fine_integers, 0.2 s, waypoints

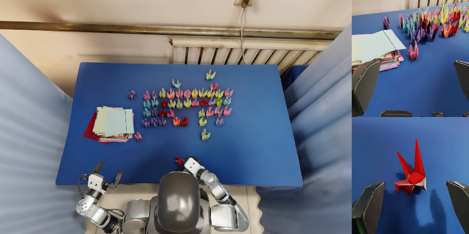R 203 -17 50, 47 67 -57, 81 -58 -1, 64. L 150 284 182, 90 -33 -27, -34 -94 2, 82. Camera 64 28 1048, 35 0 -94, 5 -100 2
20257,-1721,5048,-21848,-11213,-11385,6388,15032,28404,18185,23070,-3892,17444,8180

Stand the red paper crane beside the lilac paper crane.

21142,-309,3277,-21935,-11244,-11229,6260,15033,28403,18190,23071,-3896,17445,8180
